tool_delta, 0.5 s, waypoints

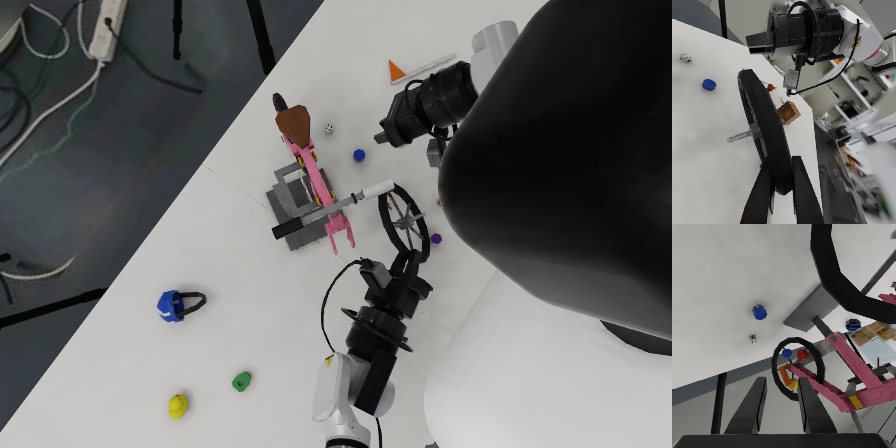R 89 771 304, -71 70 -9, -31 -42 -85, 32. L 136 794 69, 36 9 93, 67 -72 -19, 16. Camera 928, 0 99 16, 100 0 0

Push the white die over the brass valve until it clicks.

R471441632554535495501 L500500500500500500484
